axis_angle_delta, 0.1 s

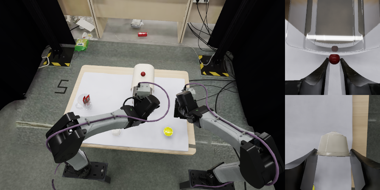R 317 -171 87, 63 -3 -78, -2 -100 2, 52. L 334 54 137, 86 3 -51, 2 -100 -1, 17. Camera -88 25 880, 54 3 -84, 7 -100 1

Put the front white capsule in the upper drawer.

right position: 0.0 0.0 0.0; rotation: 0.36 0.41 -0.84 0.1; gripper: 3.0
left position: -3.6 0.0 -0.7; rotation: -0.33 0.87 0.37 0.6; gripper: 1.1
